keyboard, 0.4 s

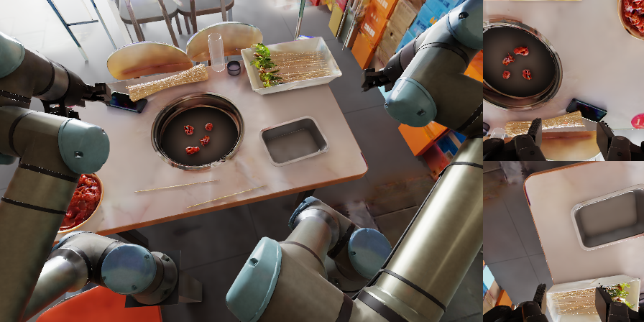R 336 540 513, -2 89 45, -100 -2 -1, 52. L -383 534 472, -5 88 48, -99 1 -13, 57. Camera 943, -2 88 48, 100 2 0

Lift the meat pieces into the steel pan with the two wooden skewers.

R> a71 f75 s26 k6 e18 j4 x12 L> a1 f77 s19 k5 q22 l6 x18
